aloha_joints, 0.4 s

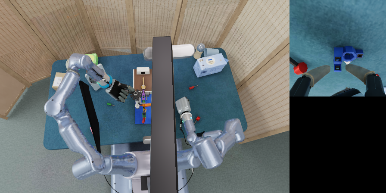R joints 24 -93 12 -114 135 -79 84, 337 -261 62, 12 -37 -92, 95 32 -1, 25, tips 3 75 131, 5 124 138, -7 87 84, -25 86 81, -44 91 80. L joints -76 -56 -55 -57 45 -94 264, 341 49 388, -22 -98 -2, 3 2 -100, 6, tips -1 77 133, 1 109 139, 11 83 87, 29 84 82, 48 90 80. Camera -38 22 1253, 37 -2 -93, -8 -100 -1
[-1.327, -0.984, -0.960, -0.989, 0.782, -1.637, 4.604, 0.06, -0.001, 0.077, 0.133, 0.001, 0.109, 0.139, 0.011, 0.083, 0.087, 0.029, 0.084, 0.082, 0.048, 0.090, 0.080, 0.414, -1.627, 0.213, -1.982, 2.353, -1.383, 1.468, 0.25, 0.003, 0.075, 0.131, 0.005, 0.124, 0.138, -0.007, 0.087, 0.084, -0.025, 0.086, 0.081, -0.044, 0.091, 0.080]

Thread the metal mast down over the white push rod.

[-1.313, -0.994, -0.956, -1.003, 0.788, -1.619, 4.607, 0.00, -0.001, 0.077, 0.133, 0.001, 0.109, 0.139, 0.011, 0.083, 0.087, 0.029, 0.084, 0.082, 0.048, 0.090, 0.080, 0.414, -1.627, 0.213, -1.982, 2.353, -1.383, 1.468, 0.30, 0.003, 0.075, 0.131, 0.005, 0.123, 0.138, -0.007, 0.087, 0.084, -0.025, 0.086, 0.081, -0.044, 0.091, 0.080]
